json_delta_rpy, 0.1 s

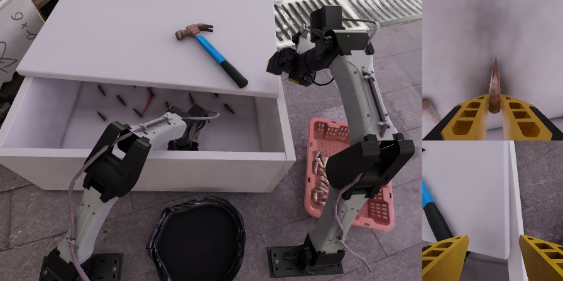R 497 -252 355, 43 25 -87, -14 -93 -33, 62. L 352 39 66, -6 -2 -100, -34 -94 4, 14. Camera 13 12 926, 43 -8 -90, -4 -100 7

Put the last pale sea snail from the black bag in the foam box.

{"left": {"position": {"x": -0.2, "y": 0.3, "z": -0.4}, "grip": 0.00}}
